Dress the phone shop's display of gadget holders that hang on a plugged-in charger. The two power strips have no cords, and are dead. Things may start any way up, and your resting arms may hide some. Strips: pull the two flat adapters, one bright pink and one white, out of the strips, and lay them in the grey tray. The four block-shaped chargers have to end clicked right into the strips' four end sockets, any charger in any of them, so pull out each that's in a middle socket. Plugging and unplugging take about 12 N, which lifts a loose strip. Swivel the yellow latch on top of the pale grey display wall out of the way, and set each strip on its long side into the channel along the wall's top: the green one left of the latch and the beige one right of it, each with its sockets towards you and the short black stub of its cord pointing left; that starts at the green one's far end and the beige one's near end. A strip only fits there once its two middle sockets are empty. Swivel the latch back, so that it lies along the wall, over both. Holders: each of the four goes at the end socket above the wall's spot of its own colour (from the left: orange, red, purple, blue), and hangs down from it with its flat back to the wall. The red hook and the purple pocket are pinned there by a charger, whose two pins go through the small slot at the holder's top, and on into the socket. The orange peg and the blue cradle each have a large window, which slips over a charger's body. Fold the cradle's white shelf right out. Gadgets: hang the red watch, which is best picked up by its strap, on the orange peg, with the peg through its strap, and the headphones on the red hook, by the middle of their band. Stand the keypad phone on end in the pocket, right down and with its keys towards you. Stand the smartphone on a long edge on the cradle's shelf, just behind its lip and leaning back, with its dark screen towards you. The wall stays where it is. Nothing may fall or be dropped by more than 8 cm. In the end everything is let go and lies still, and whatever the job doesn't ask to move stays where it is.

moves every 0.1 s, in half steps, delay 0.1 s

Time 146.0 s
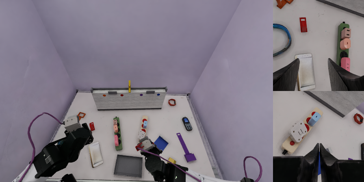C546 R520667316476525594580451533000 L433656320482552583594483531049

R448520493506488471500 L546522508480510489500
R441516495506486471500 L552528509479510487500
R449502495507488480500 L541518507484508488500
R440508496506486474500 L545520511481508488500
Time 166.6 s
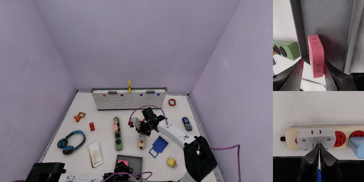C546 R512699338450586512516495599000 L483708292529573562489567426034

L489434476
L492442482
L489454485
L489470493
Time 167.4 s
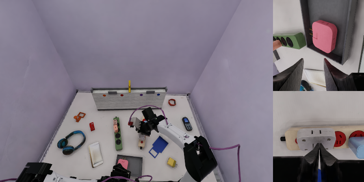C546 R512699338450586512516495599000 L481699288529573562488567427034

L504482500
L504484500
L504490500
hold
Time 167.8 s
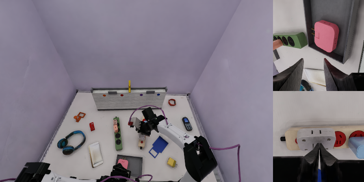C546 R512699338450586512516495599000 L481697288530573562490567426034

hold
hold
hold
hold
L505494504501502502466
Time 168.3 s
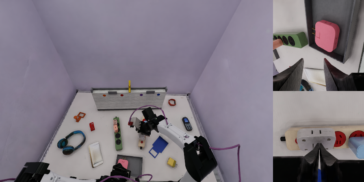C546 R512699338450586512516495599000 L481697288530573562491567426034

L509488508504500502466
L526474524508500502477
L538466538512500505500
L551472556517498509500
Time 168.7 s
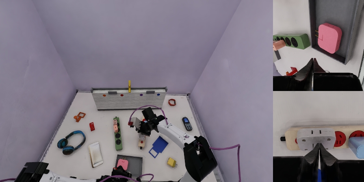C546 R512699338450586512516495599000 L484694288531571563493568427000

L555478567521498513500
L553486564521500513500
L559494565522500510500
L564498567523500508500
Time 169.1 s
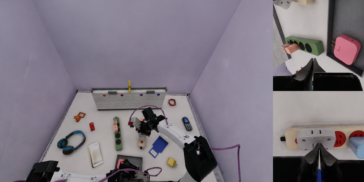C546 R512699338450586512516495599000 L492690296527567569491573432000

L568504569524500505500
L571516570524500505500
L571524570523500503500
L568524565522500501500
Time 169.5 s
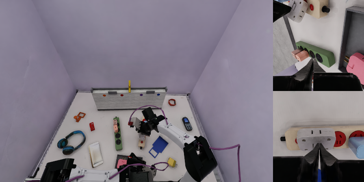C546 R512699338450586512516495599000 L501692305523561575489579439000

L559532563519500501500
L549532557516500500500
L543532551513500499500
L534526543511500498500
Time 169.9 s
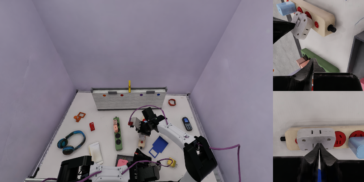C546 R512699338450586512516495599000 L508697313521556580487583445000

L527522535508500498500
L520520530507500496500
L517520529505500497500
L513520527
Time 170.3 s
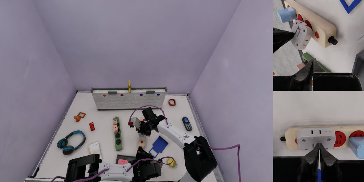C546 R512699338450586512516495599000 L512701317521554582487584448000

L512520525
L510518522
L510518522
L510518522
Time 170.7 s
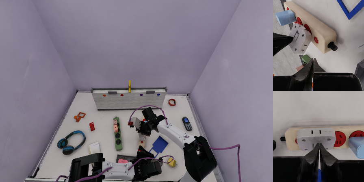C546 R512699338450586512516495599000 L513703319521553582488585449000

L508518518
L507514517
L507512512
L506510510
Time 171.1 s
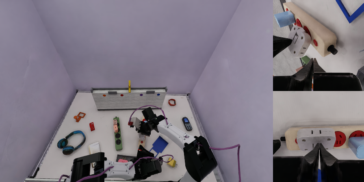C546 R512699338450586512516495599000 L513704320521552583488585449000

L504510511
L504510511
L503510510
L503508505
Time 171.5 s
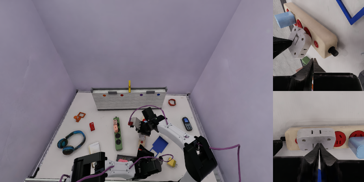C546 R512699338450586512516495599000 L513704321521552583488586450000

L504504500
L503502498
L502502496
L502502496
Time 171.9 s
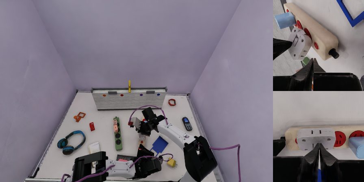C546 R512699338450586512516495599000 L513705322521551583488586450000

L501504497
hold
hold
R499500494499498498540 L500500500
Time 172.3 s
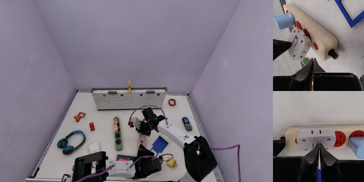C546 R512699338450586512516495599000 L514705322522552583488585449000

R497498490501496497540 L500500504
R497498490501496497540 L500500504
R498498492501496497540 L500498504
R497498490501496497539 L500498504
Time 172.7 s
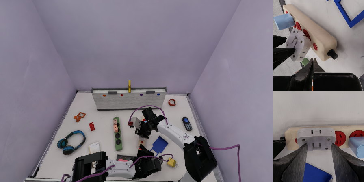C546 R512699338451586512516495599046 L514705322522552582488585449000

R498498492502496499527 L499498503
R498498492 L499498503
R496498493 L500498504
R498498492 L499498503
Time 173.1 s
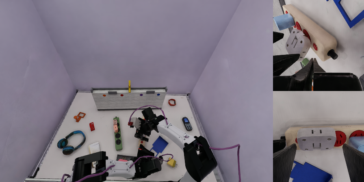C546 R512699338451586512516495599079 L514705322522552582488585449000

R499498494 L499500503
R501506495497500499500 L501508509
R502514496496500498500 L502516515
R502522496494500497500 L502520515499500503500
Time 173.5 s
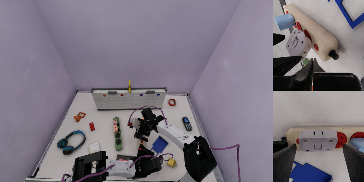C546 R511699338451586512515495599079 L514705323522552582488585449000

R502530496493500495500 L503518510
R502538496490500494500 L505512501
R502542496490500494500 L508508498
R502540496490502494500 L506506499
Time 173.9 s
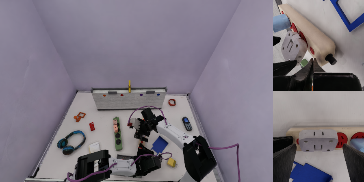C546 R511700337451587511514496599079 L513708325520553582486585449000

R502532499493502495500 L504510495497502499500
R502528499494502497500 L501514495497502502500
R502528499494502497500 L500518493495502503500
R502530499494500497500 L499522491493502504500
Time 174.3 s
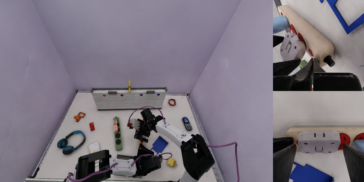C546 R512702337453588509514497599079 L514709324521553582486585448000

R500528500494500497500 L498520492493502504500
R500526500494500497500 L495520491495502503500
R500522500 L493520492495502503500
R500520500 L493520492495502503500
